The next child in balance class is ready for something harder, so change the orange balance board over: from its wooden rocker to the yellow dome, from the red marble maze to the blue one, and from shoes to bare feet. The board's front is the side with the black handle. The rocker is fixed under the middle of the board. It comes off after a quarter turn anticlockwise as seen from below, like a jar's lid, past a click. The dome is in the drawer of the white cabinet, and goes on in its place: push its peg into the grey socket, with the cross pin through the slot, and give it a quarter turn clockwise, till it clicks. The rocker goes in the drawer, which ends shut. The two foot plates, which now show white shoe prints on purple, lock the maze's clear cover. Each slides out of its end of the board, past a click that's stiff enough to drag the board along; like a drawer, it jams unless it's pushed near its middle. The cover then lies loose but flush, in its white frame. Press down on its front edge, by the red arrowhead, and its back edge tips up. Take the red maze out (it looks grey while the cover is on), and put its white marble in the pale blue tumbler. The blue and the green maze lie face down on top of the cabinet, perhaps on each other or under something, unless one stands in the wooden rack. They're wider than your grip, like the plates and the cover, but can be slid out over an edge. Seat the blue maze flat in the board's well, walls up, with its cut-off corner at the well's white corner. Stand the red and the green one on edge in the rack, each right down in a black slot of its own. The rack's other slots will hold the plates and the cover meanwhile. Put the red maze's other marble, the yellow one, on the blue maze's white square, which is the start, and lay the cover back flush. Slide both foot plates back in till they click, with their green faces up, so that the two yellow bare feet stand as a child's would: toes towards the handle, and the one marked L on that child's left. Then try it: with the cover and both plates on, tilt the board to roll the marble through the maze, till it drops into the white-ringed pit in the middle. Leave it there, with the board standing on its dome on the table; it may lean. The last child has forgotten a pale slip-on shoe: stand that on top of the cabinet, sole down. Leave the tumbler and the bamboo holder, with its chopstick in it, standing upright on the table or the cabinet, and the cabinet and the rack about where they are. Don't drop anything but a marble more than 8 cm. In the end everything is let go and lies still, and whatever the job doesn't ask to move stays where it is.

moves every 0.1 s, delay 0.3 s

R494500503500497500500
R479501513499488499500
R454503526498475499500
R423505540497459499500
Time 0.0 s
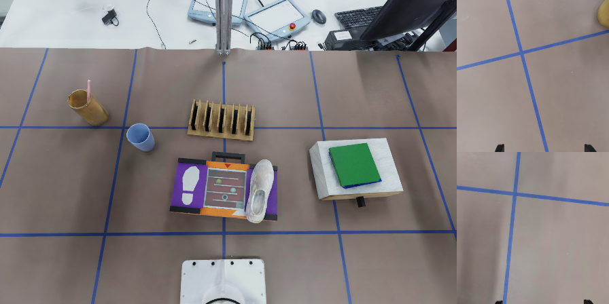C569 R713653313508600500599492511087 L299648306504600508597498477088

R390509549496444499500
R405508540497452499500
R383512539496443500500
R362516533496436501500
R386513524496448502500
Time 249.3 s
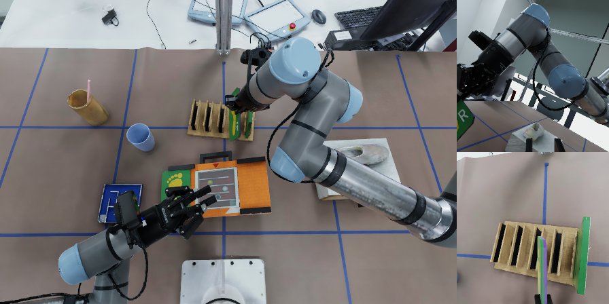C569 R511650340471593524596527510007 L494633275587500549545461419028

R502495496
R501497498
R500498499
hold
hold
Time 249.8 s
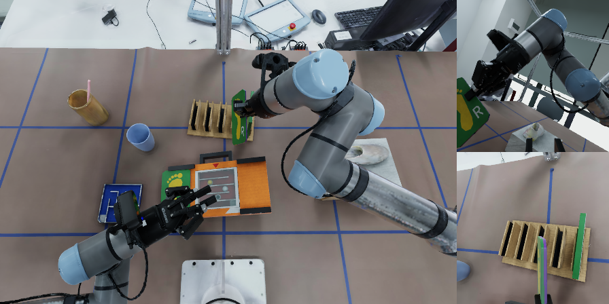C569 R513645334466590527594532513007 L494633275587500549545461419028

hold
R499501500
R498504499501500501493
R495508496502499502493
R493513493503498504493
R490518490504498506493
R487522486505497508493
R485525482507497511493
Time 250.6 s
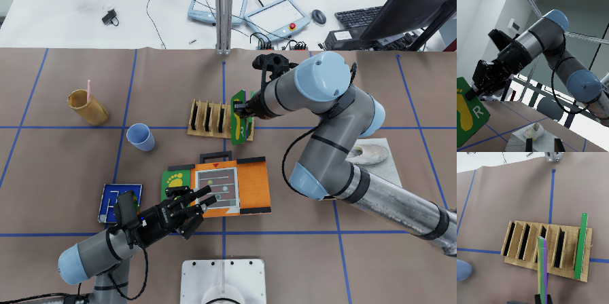C569 R513645334464589528593533514007 L494633275587500549545461419028

R483528476507497513493
R483529471508497516493
R484528465508498518493
R486527460508498520493
R490524454507498522493
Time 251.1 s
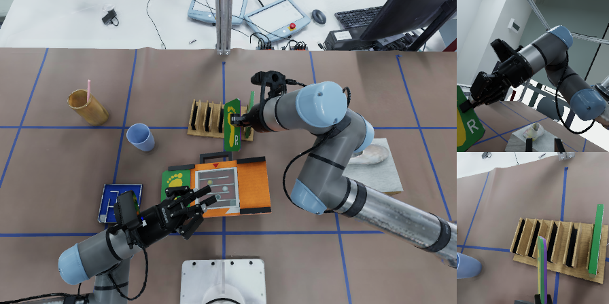C569 R509651329455583532589541519007 L494633275587500549545461419028

R495521449506499524493
R501517444505500526493
R507512440504501528493
R515507438503501529493
R523502437501502530493
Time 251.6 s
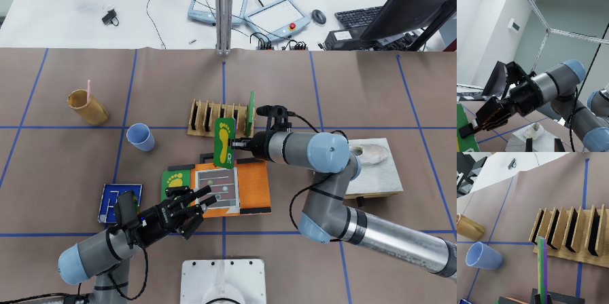C569 R505658317438569537578557524007 L494633275587500549545461419028

R531498437499503531493
R539493438497504531493
R547490440496504531493
R554487444494505531493
R559485449493505530493
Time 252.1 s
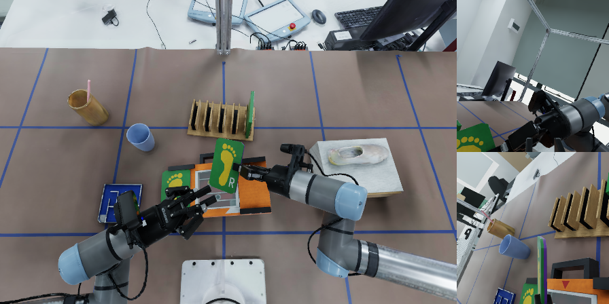C569 R509660298421546539558578525007 L494633275587500549545461419028

R563484454491506529493
R566484459490506527493
R566484465490505525493
R565485470490505523493
R561487476490505521493
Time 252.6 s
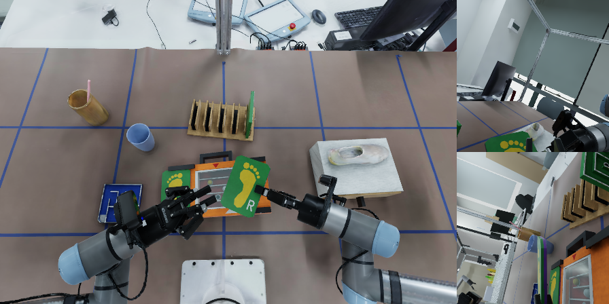C569 R523656283412524541534592518007 L494633275587500549545461419028

R555489481491504518493
R548491485492504515493
R539493489494503512493
R529495492495502508493
R519498496497501505493
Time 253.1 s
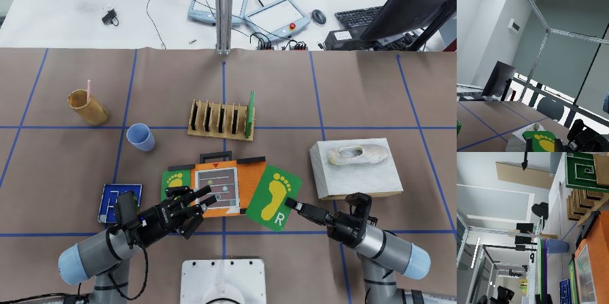C569 R543651273411505545508599506007 L494633275587500549545461419028

R511499498498501502493
R506501499
R503501500
hold
hold
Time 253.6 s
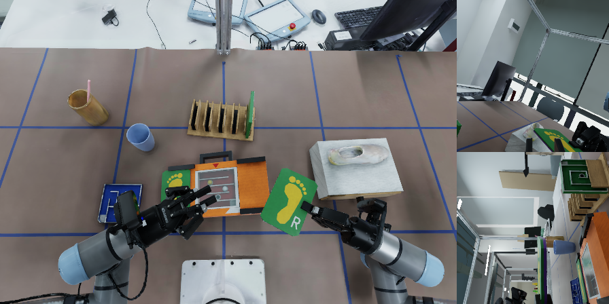C569 R551649271411499546500600501007 L494633275587500549545461419028

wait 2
L503503501501501502500
L509509504504503507500
L519520510508506515500
L527535518513510523500
L533550528516514532500
L532565539517517540500
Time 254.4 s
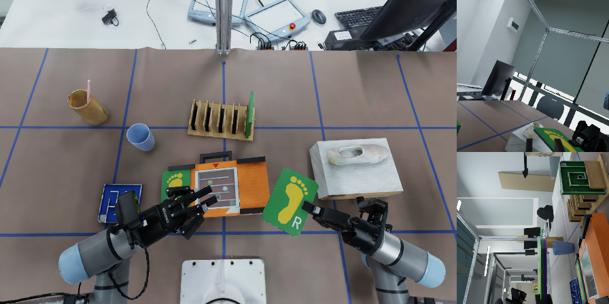C569 R552649271412500547500600501007 L495634275588501548545463419028

L526577550516520546500
L514586560513522550500
L498588569509522552500
L482584574504522551500
L466574576498520548500
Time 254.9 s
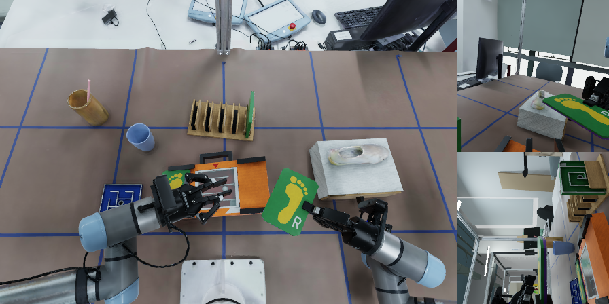C569 R552649271412500547500600501007 L504649284590525536540491409028

L455561573493518544500
L449545567490515538500
L449531558488511531500
L454518547488508524500
L465510534490505517500
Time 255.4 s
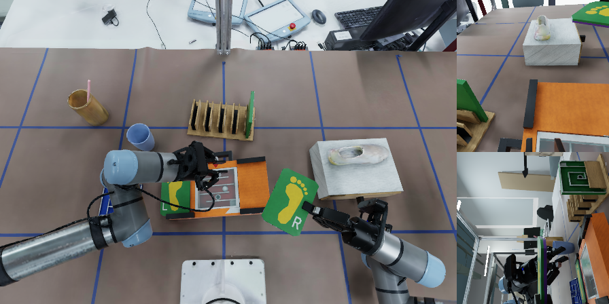C569 R552649271412500547500600501007 L501672302574564521519509402028

L476504522493503510500
L486502513496502506500
L493500507498501503500
L496500504
L498500503
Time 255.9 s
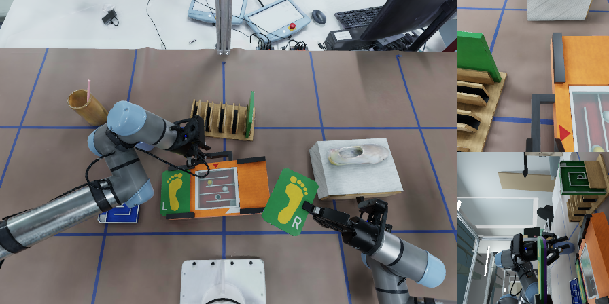C569 R552649271412500547500600501007 L488680317555583506508502400028

L499500502
hold
hold
hold
hold
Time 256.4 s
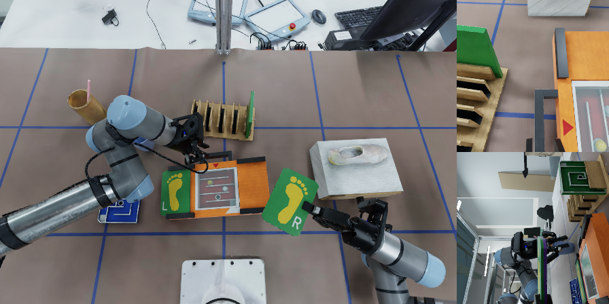C569 R552649271412500547500600501007 L486680318553585503507500400028

hold
L502504500
L505508500
L507511501
L509514500
L511516499
L511517499
L511517499
L510516499
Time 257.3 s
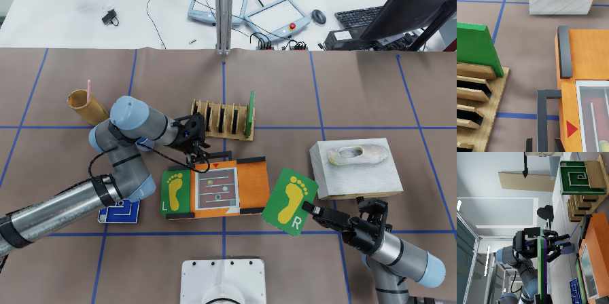C569 R552649271412500547500600501007 L487682319553585504507500400028

L510515498
L509513498
L508512498
L508511498
L507510498
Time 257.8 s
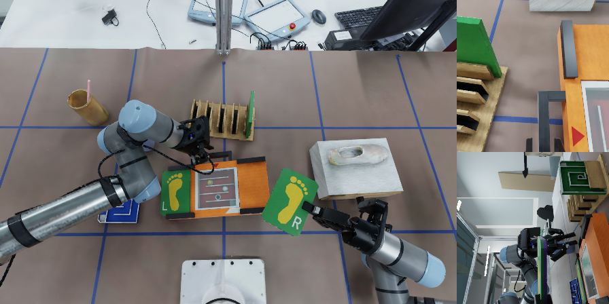C569 R552649271412500547500600501007 L490687320553585504507500400028

L506509498
L506508498
L505507498
L505507498
L505506498
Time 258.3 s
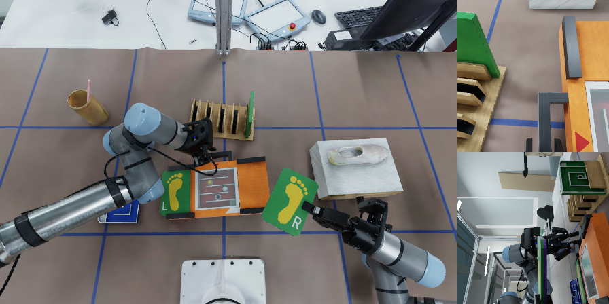C569 R552649271412500547500600501007 L492690320553585504507500400028

L504506498
L504505498
L504505498
L504505498
L504504498
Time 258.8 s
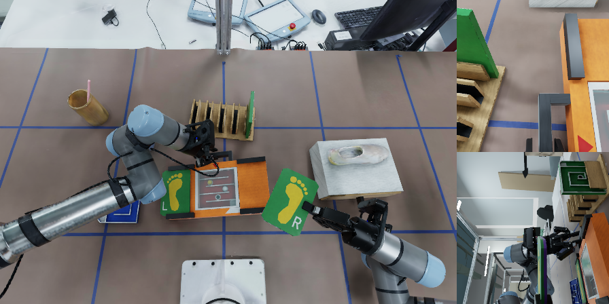C569 R552649271412500547500600501007 L493691320553585504507500400028

L503504498
L503504498
L503504498
L503504498
L504504498
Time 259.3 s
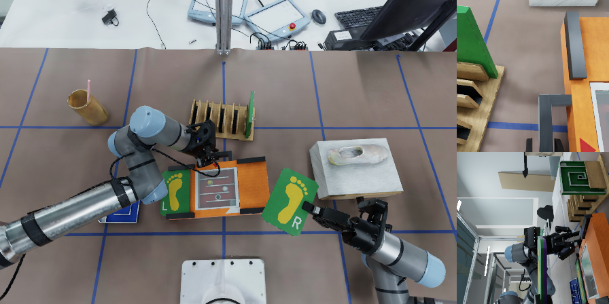C569 R552649271412500547500600501007 L493693320553585504507500400028

L504504498
L504504498
L503504498
L502503498
L502502498499500500472
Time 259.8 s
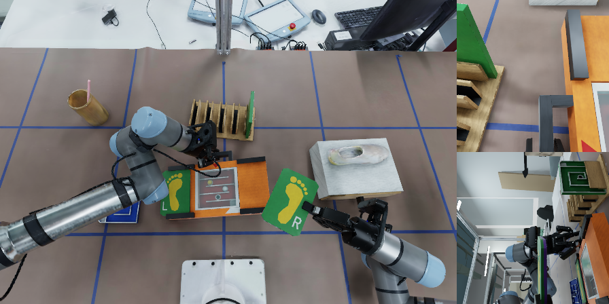C569 R552649271412500547500600501007 L494693320553585504507500400028

L501501498499500500472
L501501498499500500472
L501500498
L501500498500500500482
L501500499500500500485
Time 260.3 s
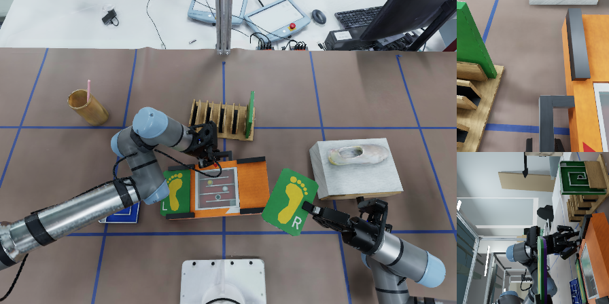C569 R552649271412500547500600501007 L495694320553585504507500400028

L501500499500500500485
L501500499500500500485
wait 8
L500491500
L500481500
L500472501500501500490
L500466502500502501490
L501465506500505502490
L503467507500508503490
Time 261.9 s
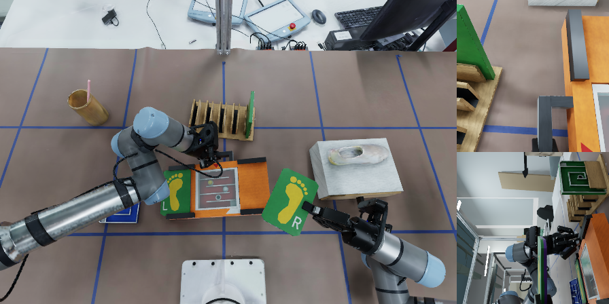C569 R552649271412500547500600501007 L495693319552585503507499400016

L506470509500511504490
L509471511500513504490
L511472512500515505490
L511473513500516506490
L512474514500517506490
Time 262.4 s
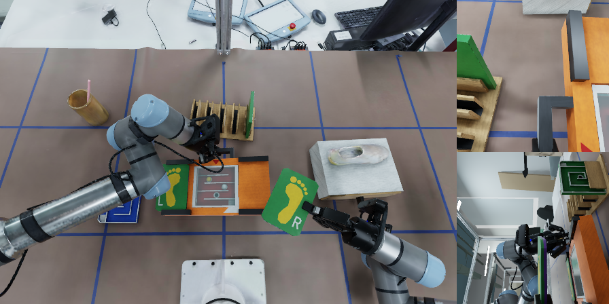C569 R552649271412500547500600501007 L496685320551586500502499400016

L511475514500518507490
L511476515500518507490
L511475515500518507490
L511475515499518507490
L511475515499518507490
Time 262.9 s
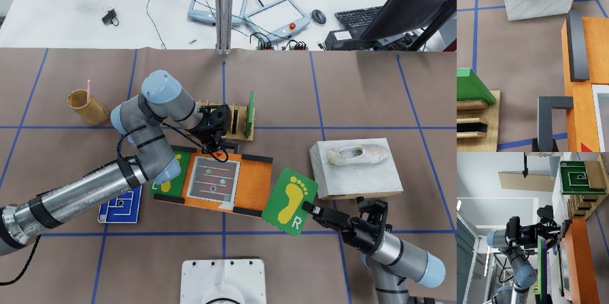C569 R552649271412500547500600501007 L499677323544589491484498401016

L511475514499517507490
L510475513499516506490
L509473512500514505490
L508471511500513505490
L505467509500509503490
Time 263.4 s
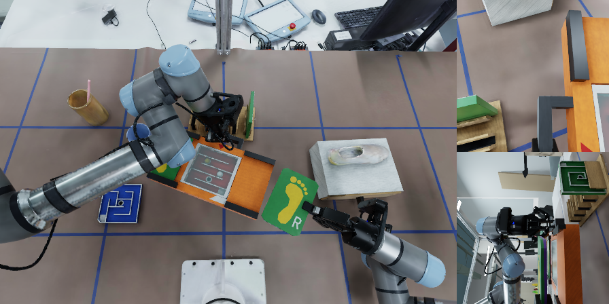C569 R552649271412500547500600501007 L503670327534592483466495406016

L503464507500506502490
L501470505500503501490
L501477503
L501485503
L500491503
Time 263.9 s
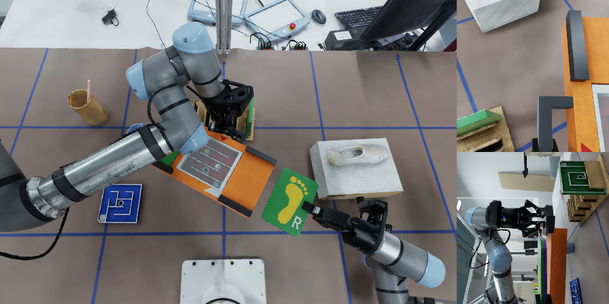C569 R552649271412500547500600501007 L505663329528594479456493411016

L500494503
L500496502
L500498502
hold
hold
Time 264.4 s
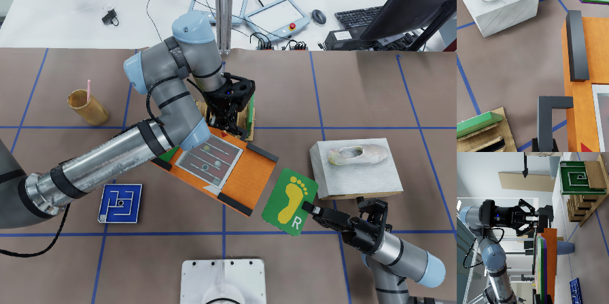C569 R552649271412500547500600501007 L505658329527594478455492411016

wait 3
R497498502
R494496505499501501493
R492495507
R490493509
R491494507499501501493
R491494507
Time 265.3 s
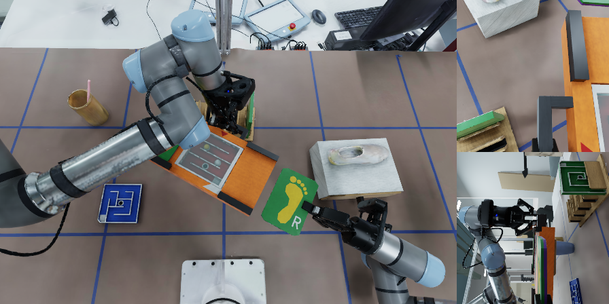C569 R551649271412500547500600500007 L505658330528594479455493411016

R491495507498501500493
R493496506
R492497505
R492498505
R493498504
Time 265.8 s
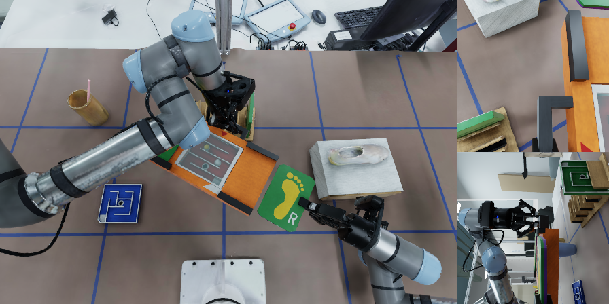C569 R549648273412500548500600499007 L505658330528594479455493411016

R495500503
R496501502
R497503502
R498505501
R498504501
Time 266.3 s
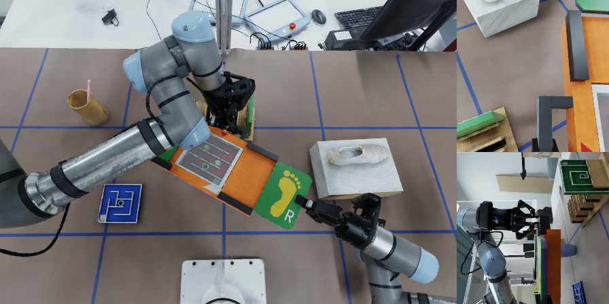C569 R547647275412501548500600498007 L505658330528594478455493411016

R499503501
R498501501
R497501502
R496501503
R495501503
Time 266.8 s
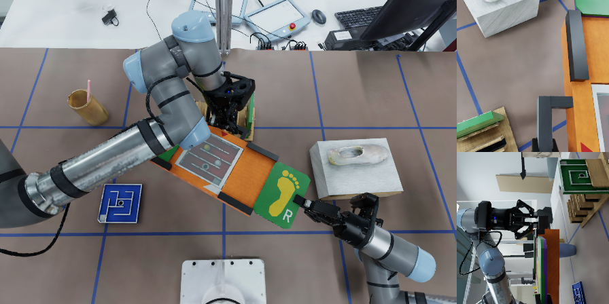C569 R546648275412501548500600498007 L505658330528594478455493411016

R495501503
R495501503
R496500502
R496500502
R496500502
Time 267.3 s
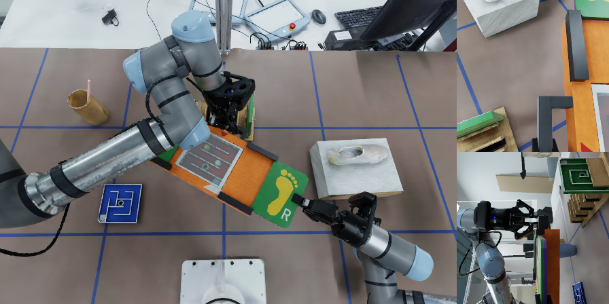C569 R545648276412501548500600498007 L505658330528594478455493411016

R497500502
R497500502
R497501502
R496501503
R496501503501500501493
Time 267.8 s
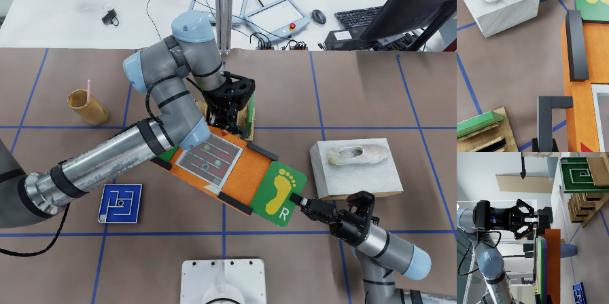C569 R544648276412501548500600498007 L505658330528594478455493411016

R496501503
R496500502
R497500501
hold
hold
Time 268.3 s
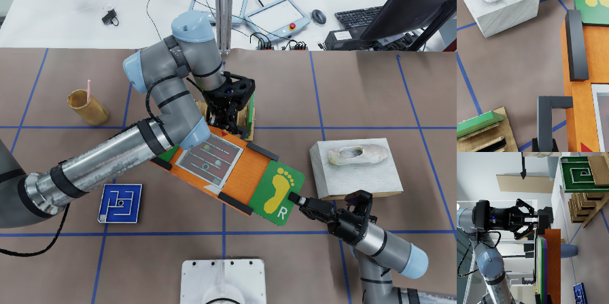C569 R543649277412500548499600498007 L505658330528594478455493411016

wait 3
R496500503
R492500505
R487500508
R484500510
R486501509
R484501509
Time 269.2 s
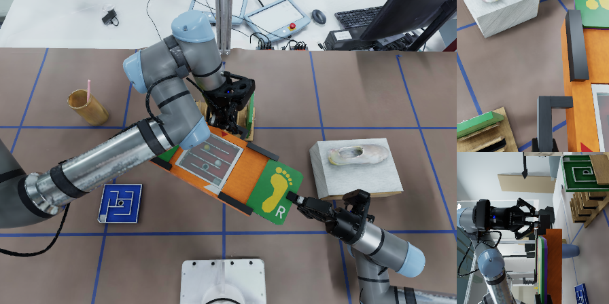C569 R542649277412499548499600499007 L505658330528594478455493411016

R483501510
R482501511
R485500509
R484500509
R483500510
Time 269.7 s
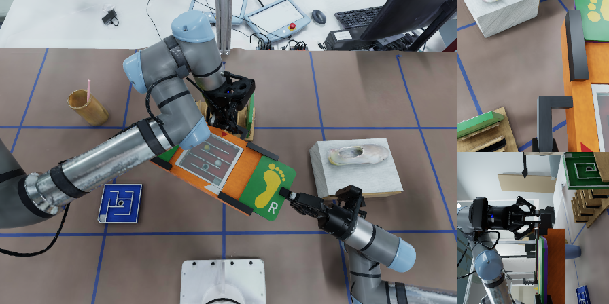C569 R537649280412499548499600499007 L505658330528594478455493411016

R482501511
R485501509
R490501507
R494501504
R497501502500500500515
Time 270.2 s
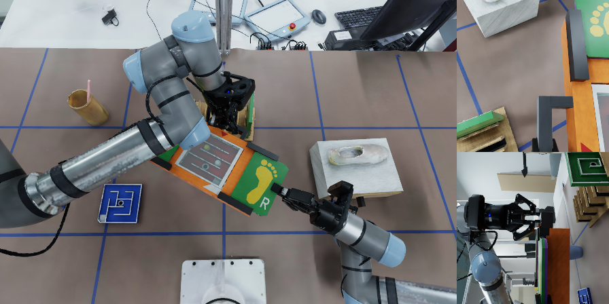C569 R532648283412499548499600499007 L505658330528594478455493411016

R499501501500500500515
R500500501500500500515
R500500500500500500515
R501500500500500500510
hold
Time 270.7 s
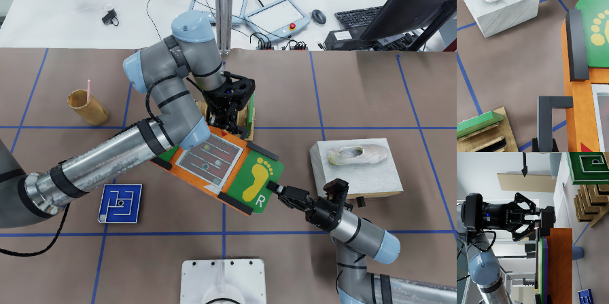C569 R530649284412499548499600499009 L505658330528594478455493411016

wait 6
R504500497
R510500494
R513500492
R516499490
R518499489
R518499489
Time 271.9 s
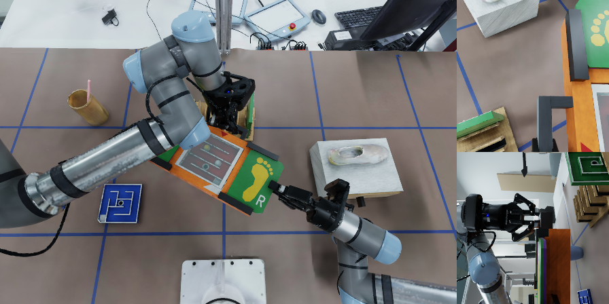C569 R531649284412499548499600499022 L505658330528594478455493411016

R522482487
R525465485
R529448483
R531438482
R524449486
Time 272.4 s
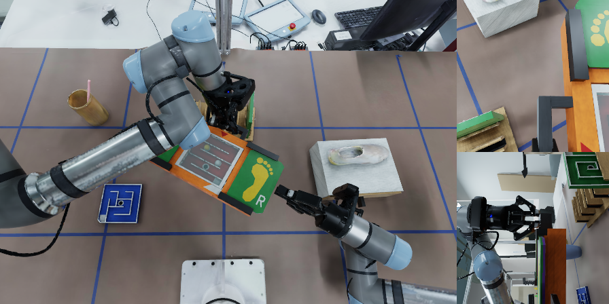C569 R536648280412499548499600499022 L505658330528594478455493411016

R516464491
R509479495
R504489498
R502495499
R501498499
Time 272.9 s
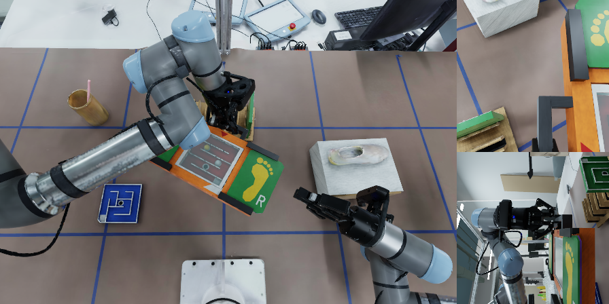C569 R544634276412499548498600499022 L505658330528594478455493411016

hold
hold
hold
hold
L499505498500497500490
